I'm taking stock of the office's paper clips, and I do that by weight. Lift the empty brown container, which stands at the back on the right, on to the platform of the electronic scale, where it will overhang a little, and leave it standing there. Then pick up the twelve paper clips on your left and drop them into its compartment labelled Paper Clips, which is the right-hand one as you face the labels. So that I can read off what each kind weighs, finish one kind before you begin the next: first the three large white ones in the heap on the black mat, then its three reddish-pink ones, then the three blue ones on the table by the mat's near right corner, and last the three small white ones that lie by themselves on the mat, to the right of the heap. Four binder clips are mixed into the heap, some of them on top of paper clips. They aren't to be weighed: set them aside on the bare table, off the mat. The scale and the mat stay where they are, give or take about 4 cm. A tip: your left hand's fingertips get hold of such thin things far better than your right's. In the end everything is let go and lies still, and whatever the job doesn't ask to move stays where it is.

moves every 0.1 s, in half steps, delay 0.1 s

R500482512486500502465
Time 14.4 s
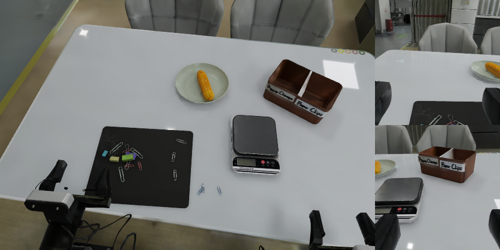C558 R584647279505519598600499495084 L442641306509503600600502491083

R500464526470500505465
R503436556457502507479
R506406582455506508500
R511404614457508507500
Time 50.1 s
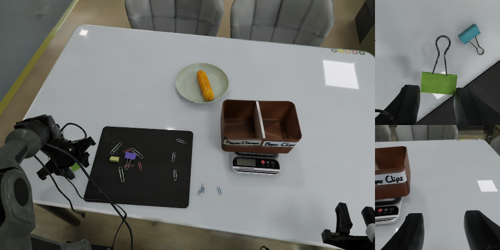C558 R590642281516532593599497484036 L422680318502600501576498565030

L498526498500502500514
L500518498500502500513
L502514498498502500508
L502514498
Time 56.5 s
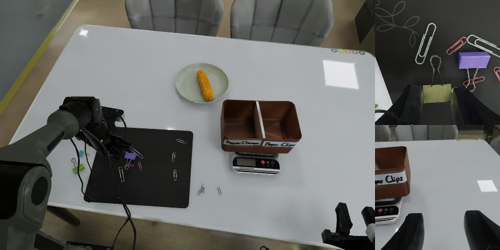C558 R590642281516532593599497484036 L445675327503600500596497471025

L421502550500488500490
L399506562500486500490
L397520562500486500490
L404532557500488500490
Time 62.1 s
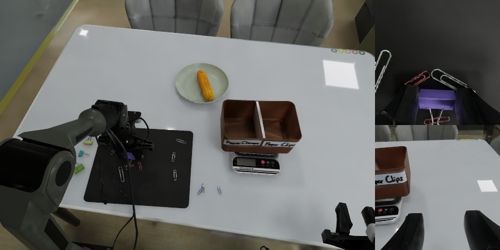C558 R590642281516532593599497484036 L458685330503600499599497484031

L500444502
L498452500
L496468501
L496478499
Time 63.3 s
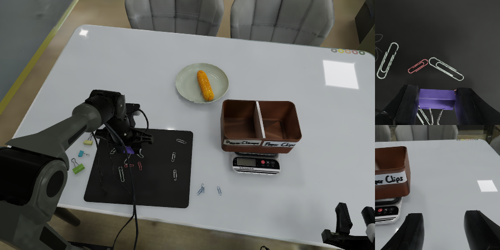C558 R590642281516532593599497484036 L458676331503600499599497485031

hold
L472500505502496502490
L445500509502492502490
L403502516500484502490
L375506519500480500490
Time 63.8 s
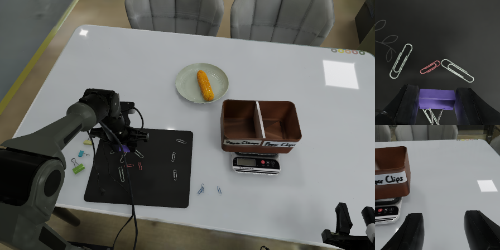C558 R590642281516532593599497484036 L453675332503600500599497488031

L359506520500478500490
L355508521500478500490
L356506525500480502490
L358506524500480502490
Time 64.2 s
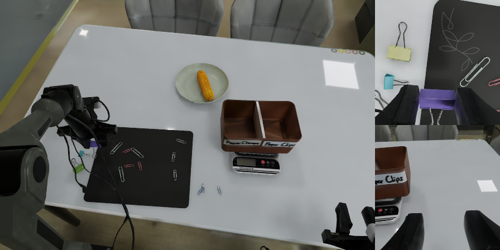C558 R590642281516532593599497484036 L430675336503600502600497503031

L370516522500482500490
L379528519500482500490
L422540509500490500490
L458546505
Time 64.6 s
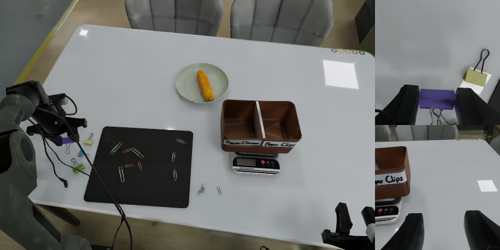C558 R590642281516532593599497484036 L409677339502600502599498516031

L485538505
L493532505
L498520502502500500514
L498514502502500500511
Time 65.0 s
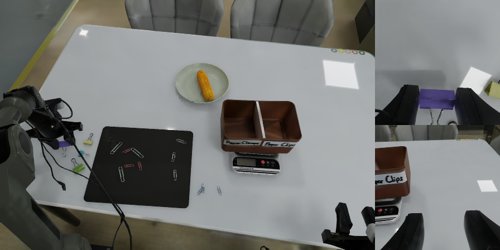C558 R590642281516532593599497484036 L406682339502600501599498516033

L500508502502500500507
L500508502
L500508502
L500508502
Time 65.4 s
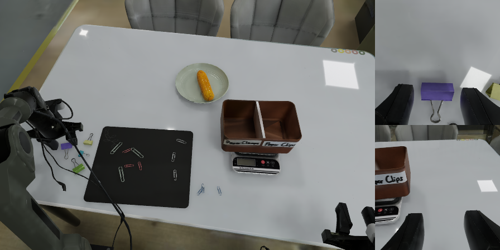C558 R590642281516532593599497484036 L406683339502600501599498516041

L500506502
hold
hold
hold
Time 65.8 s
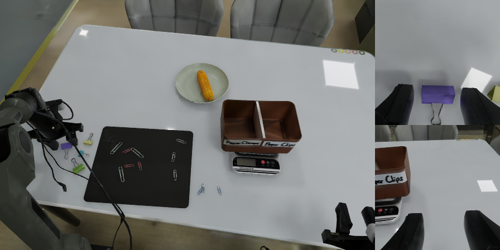C558 R590642281516532593599497484036 L405684340502600502599498516041

hold
L513478492
L526456485500498500500
L574456461498492498500
L618464441498488498500
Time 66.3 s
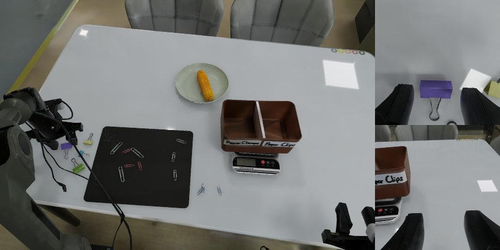C558 R590642281516532593599497484036 L407681339502600503598498517041

L645480424495486497500
L649488424496484499500
L648490426498484498484
L646490428498482498484
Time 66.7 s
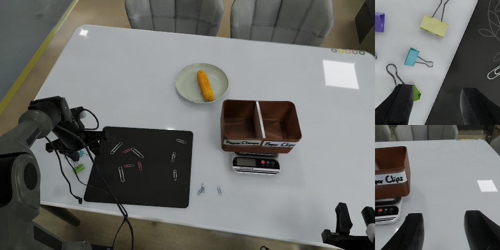C558 R590642281516532593599497484036 L430677326502600500597498523038

L625504436498484498491
L608516445498484498500
L567532466498488498500
L535538482498492500500
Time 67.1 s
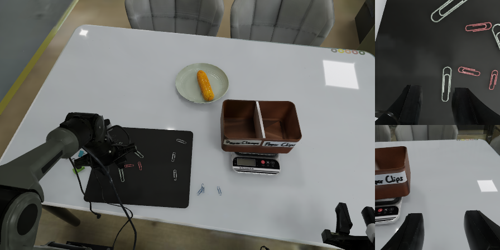C558 R590642281516532593599497484036 L448676317502600501596498529026

L513530494
L506520497
L503514495
L503512495
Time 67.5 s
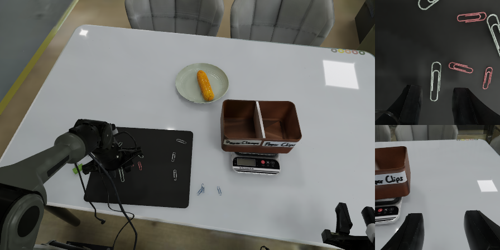C558 R590642281516532593599497484036 L453680316503600502595497532026

L501512494
L501512494
L501508496
L502504498
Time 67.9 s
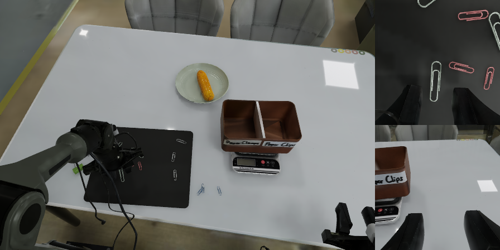C558 R590642281516532593599497484036 L453681315503600501594497533026

L500510500
L498514500
L498516500
L498516498
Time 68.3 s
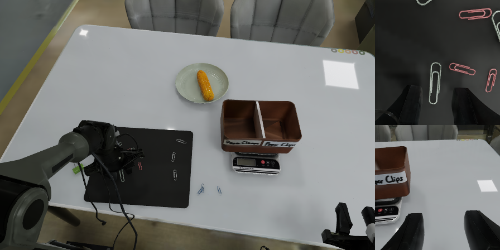C558 R590642281516532593599497484036 L453682315502600500594498533026

L500510500
L500506500
hold
hold
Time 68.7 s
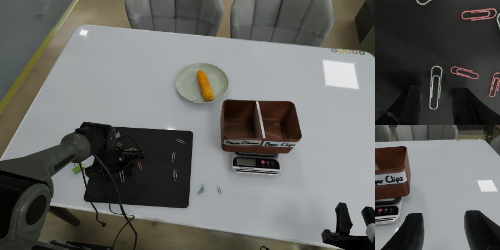C558 R590642281516532593599497484036 L453684315502600500594498533026

hold
L500502498500500500494
L497504496498500500494
L498508498
L498512498
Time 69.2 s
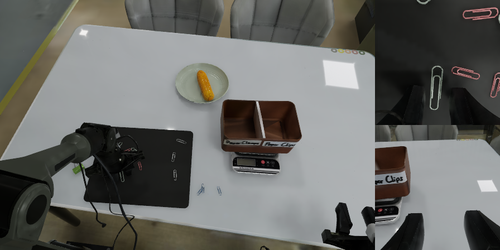C558 R590642281516532593599497484036 L453684315502600500594498533021

L498512500
L498514500
L500500500
hold
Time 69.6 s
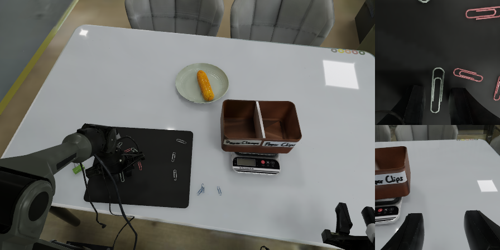C558 R590642281516532593599497484036 L453685315502600499594499533020

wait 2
L500502500
L500504500
L500504500500500500486
L500504500500500500486
L500504498500500500494
L498500498
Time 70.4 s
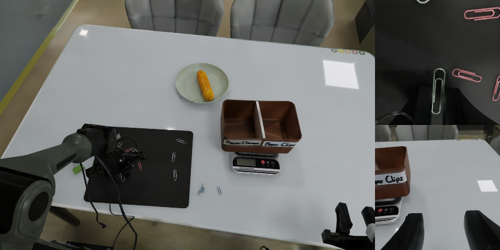C558 R590642281516532593599497484036 L453685315502600500594498533008

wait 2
L498492498
L498484498
L498468498
L498452500
L498442500
L498440500
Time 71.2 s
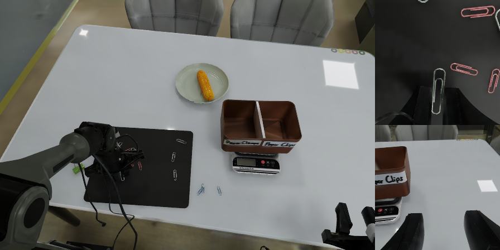C558 R590642281516532593599497484036 L453682315502600500594498533008

L496456501
L496474501
L494484501
L494488503
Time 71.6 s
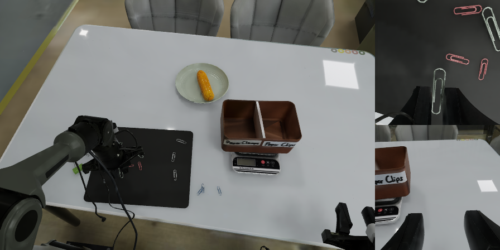C558 R590642281516532593599497484036 L454677315503600500595497532008

L494488503
L494488503
L496490503
L498494502
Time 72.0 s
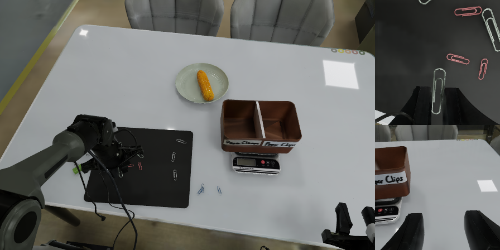C558 R590642281516532593599497484036 L453676315503600500594498533008

hold
hold
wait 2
L529490503506510499495
L560478504513518496495
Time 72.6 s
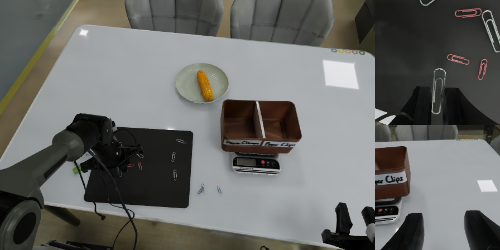C558 R590642281516532593599497484036 L453675315502600500594498533008

L607460508523532492495
L640448513533542488507
L663440515538548487500
L669436516540548485500
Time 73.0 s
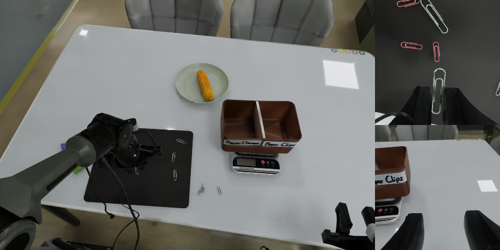C558 R590642281516532593599497484036 L466670315505600508598494518008

L673432515542548483500
L675428515542550483500
L675430513542550483500
L677428513543552480500
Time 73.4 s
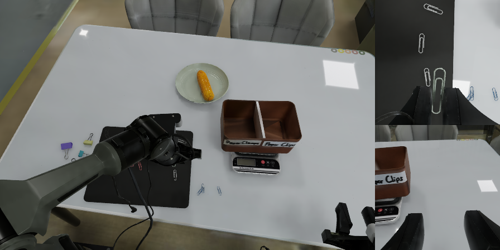C558 R590642281516532593599497484036 L492660316516596524598487489008

L679422512543552478500
L680416510545552478500
L680410508545554478500
L680404506547556478500
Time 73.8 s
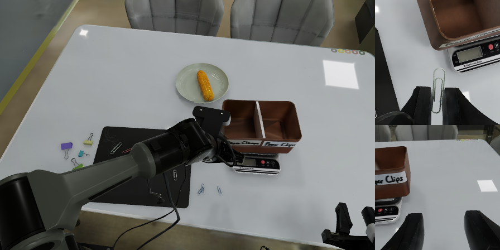C558 R590642281516532593599497484036 L522650318531588536589486458008

L679398512549556475500
L678392518550556473500
L652400559550554473500
L630406596550550473500
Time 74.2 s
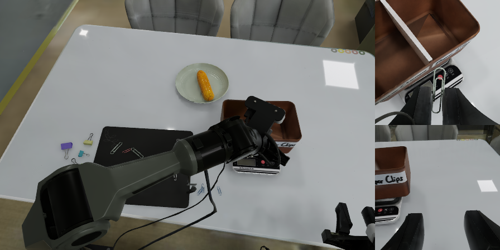C558 R590642281516532593599497484036 L548641321547578541573492432008

L596430609540536475500
L570446614532524474500
L549450583524514476500
L540444556520508474500
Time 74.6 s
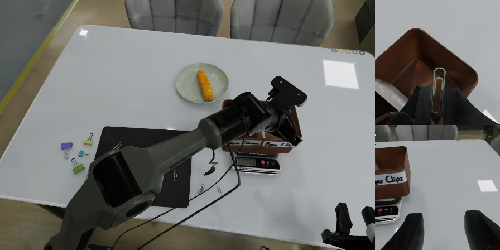C558 R590642281516532593599497484036 L561644337556573539558500418008

L531426529518504475514
L527412514518504473508
L523406506518504473500
L523406504518504473500
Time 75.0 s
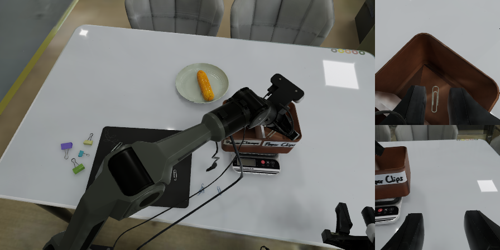C558 R590642281516532593599497484036 L563648342556573539557500418017

L521406505518502473500
L521406505518502473500
L519416505516502477500
L501436494511502482529
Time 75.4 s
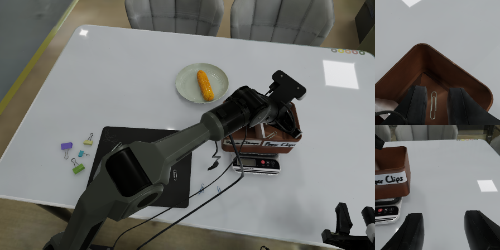C558 R590642281516532593599497484036 L564643343560569541556500417017

L483462485506500489529
L484486487503500495517
L491500493
L498506500
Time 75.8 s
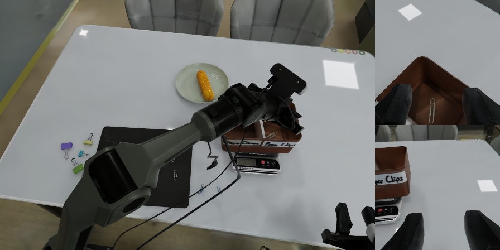C558 R590642281516532593599497484036 L563635341564563543555500417045

L500508502
L502506500
L502504500
L502504502
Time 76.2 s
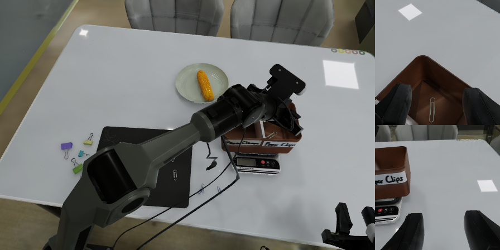C558 R590642281516532593599497484036 L563636341564563543556500417045

hold
hold
hold
hold
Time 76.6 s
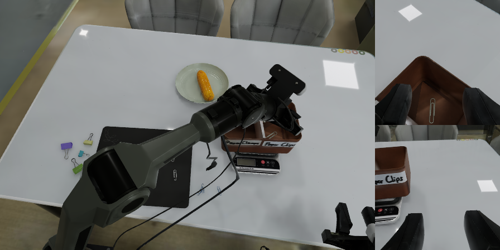C558 R590642281516532593599497484036 L563636341565563543556500417045

L469506499493498507480
L439508498488494512480
L388512495477488522489
L351514495471484529500
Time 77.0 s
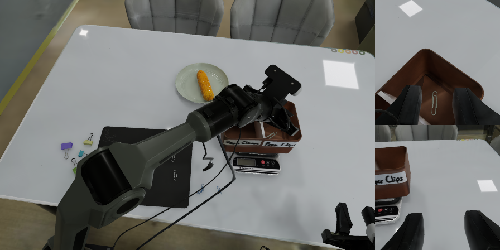C558 R590642281516532593599497484036 L558636340562566542557499418026

L331518494465482534500
L326524491462482537500
L327542487461484535500
L331558482463486535500
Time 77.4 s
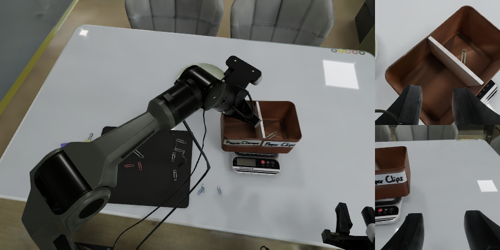C558 R590642281516532593599497484036 L531635341547580537566496425026

L335580482465488532500
L340592481467490530500
L344600478466492528500
L346604476464492526500
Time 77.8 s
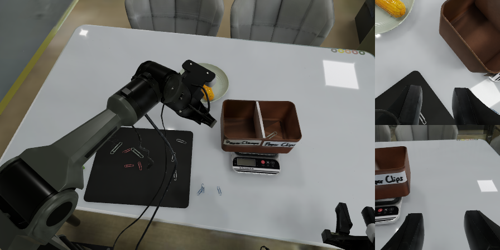C558 R590642281516532593599497484036 L507641340534589531572497431026

L347604473464492524500
L347604471462492525500
L347606469462490525500
L348606467459490523500
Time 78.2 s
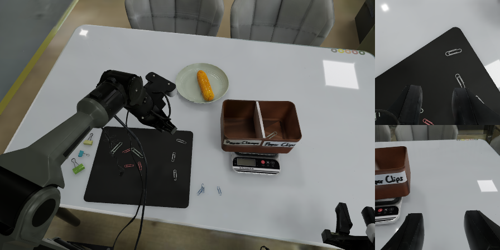C558 R590642281516532593599497484036 L482653340522595523576498435026

L348606465459492523500
L346606465459492523500
L368610464461494521500
L390612464463494519500
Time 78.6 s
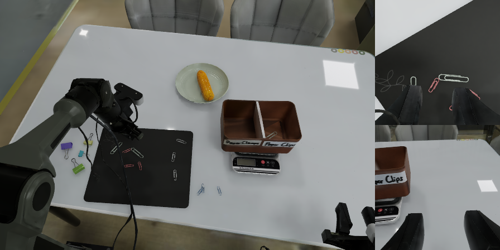C558 R590642281516532593599497484036 L454666339509599513581500442026

L433600463467498512500
L465588461471500507500
L485564460474500502500
L491548461474500502500
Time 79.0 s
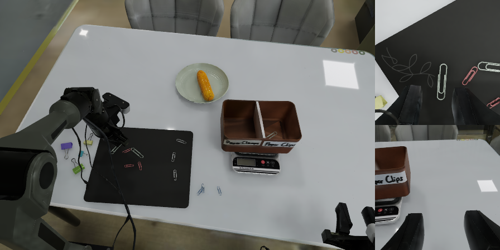C558 R590642281516532593599497484036 L444676339503600509582502443026

L493538459474500500500
L495536458474500500500
L495536458474500500500
L495536458474500500500
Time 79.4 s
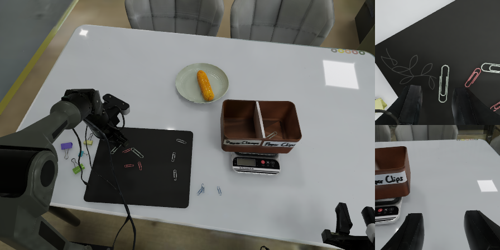C558 R590642281516532593599497484036 L443677339503600509582502443026

L495528460476500502500
L499518468482500501500
L498516478488500500500
L500518488494500501500
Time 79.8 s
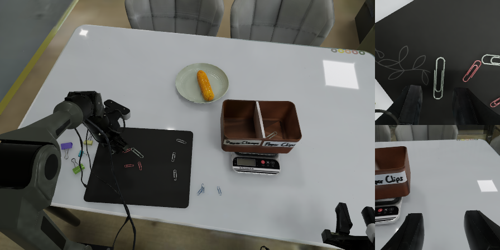C558 R590642281516532593599497484036 L443681336503600501582498443026

L499518494
L500516498
L500510502
L501506504
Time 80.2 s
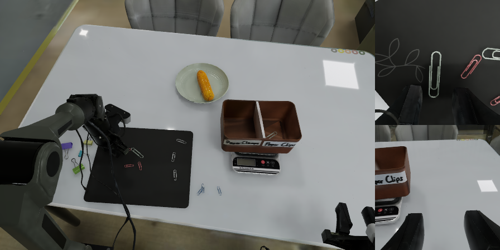C558 R590642281516532593599497484036 L443683333503600497582496443026

L501502504
L501502504
L501502504
L501502504
hold
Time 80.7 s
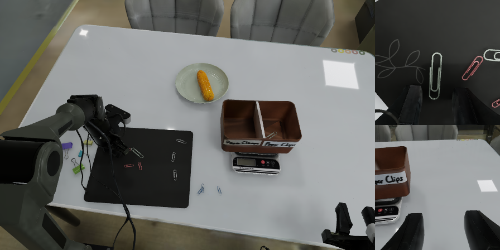C558 R590642281516532593599497484036 L443684334503600498582496443026

hold
hold
hold
L498500500500498500493
L498500500500496500493
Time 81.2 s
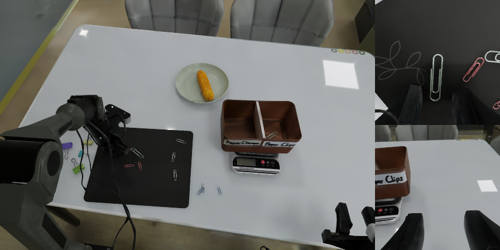C558 R590642281516532593599497484036 L443684334503600498582497443024

L498504500
L498508500
L498512500
L498514500
